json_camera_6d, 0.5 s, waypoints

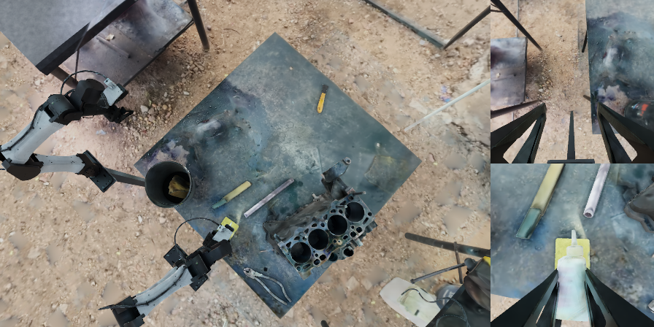R -96 306 1147, 27 -27 92, 85 53 -9, 36. L -475 -227 1037, 37 -24 90, 71 69 -11, 74. Camera 1249, 0 -16 -99
{"right": {"position": [-0.096, 0.306, 1.147], "rotation": [0.462, -0.804, -0.374, 0.845, 0.527, -0.089], "gripper": 0.036}, "left": {"position": [-0.475, -0.227, 1.037], "rotation": [0.596, -0.681, -0.426, 0.712, 0.693, -0.113], "gripper": 0.074}}

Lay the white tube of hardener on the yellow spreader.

{"right": {"position": [-0.093, 0.307, 1.173], "rotation": [0.459, -0.805, -0.375, 0.845, 0.526, -0.095], "gripper": 0.031}, "left": {"position": [-0.475, -0.227, 1.038], "rotation": [0.598, -0.680, -0.424, 0.710, 0.695, -0.113], "gripper": 0.073}}
